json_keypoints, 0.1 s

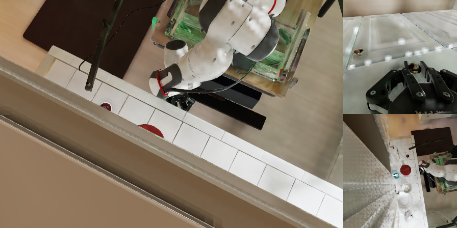R 336 -80 -146, 41 23 -88, 7 96 29, 33. Camera 707 41 1516, -20 -9 -98, -39 92 0
{"arm": {"points": [286.7, -107.8, -39.9, 333.7, -105.0, -153.3, 337.6, -54.6, -138.2]}}

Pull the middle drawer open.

{"arm": {"points": [226.9, -103.1, -36.7, 269.2, -82.7, -147.5, 270.6, -63.6, -141.6]}}
